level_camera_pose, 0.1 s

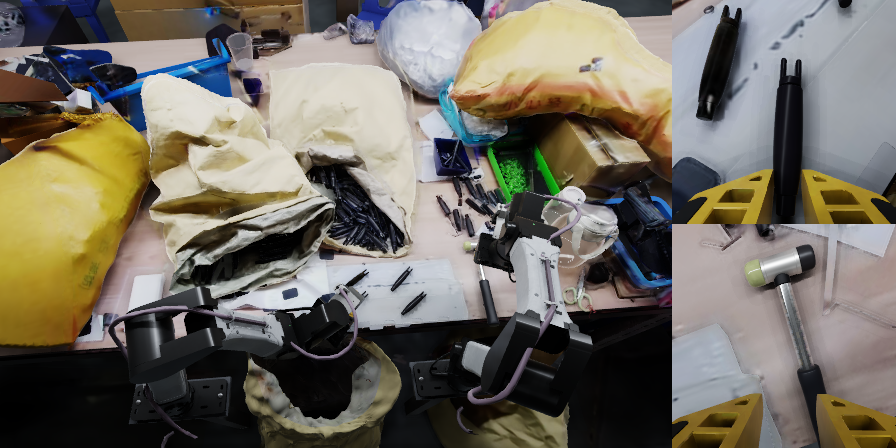R 359 800 396, 9 95 30, 96 0 -27, 26. L 20 904 300, 50 69 52, 71 2 -71, 13. Camera 922, 0 85 52, 100 0 0
R590700349509595530596500473026 L505726325550569552571502429013

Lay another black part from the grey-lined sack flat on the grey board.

R590700349509595530596500473025 L505725325551569552570501429000
